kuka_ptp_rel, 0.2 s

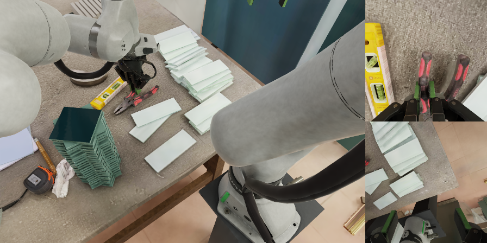R joints -13 -25 -30 -134 -5 107 -11, 298 -587 322, 2 15 -99, -44 -89 -15, 91. L joints -38 53 -13 -76 14 129 14, 496 -249 29, 1 -1 -100, -92 -40 -1, 17. Camera -122 -1 710, 48 -35 -80, -59 -81 1

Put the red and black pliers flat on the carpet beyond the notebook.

L: PTP_REL {A1 2.04, A2 -1.93, A3 -0.15, A4 -0.89, A5 -0.22, A6 -1.21, A7 4.34}
L: GRIP(0.4)
